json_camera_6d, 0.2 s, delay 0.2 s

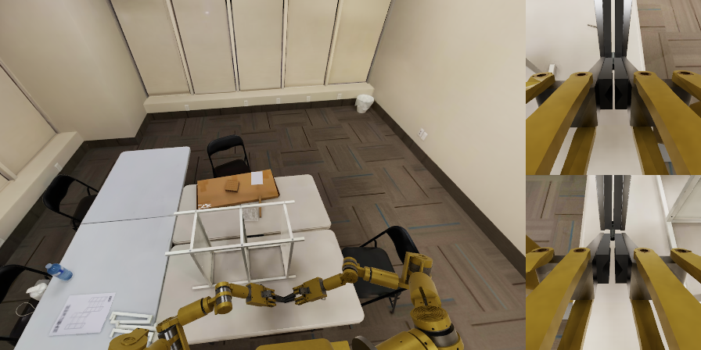R 128 654 1144, -70 55 46, -9 -71 70, 4. L 94 652 1137, 72 45 53, 9 70 -71, 2. Camera 1480, -2 -71 -71
{"right": {"position": [0.128, 0.654, 1.144], "rotation": [-0.713, -0.446, -0.540, -0.089, -0.707, 0.701], "gripper": 0.004}, "left": {"position": [0.094, 0.652, 1.137], "rotation": [0.691, -0.559, -0.459, 0.092, 0.698, -0.711], "gripper": 0.002}}

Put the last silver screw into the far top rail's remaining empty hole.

{"right": {"position": [0.128, 0.654, 1.144], "rotation": [-0.713, -0.446, -0.541, -0.089, -0.708, 0.701], "gripper": 0.018}, "left": {"position": [0.094, 0.652, 1.137], "rotation": [0.691, -0.559, -0.459, 0.092, 0.698, -0.711], "gripper": 0.000}}
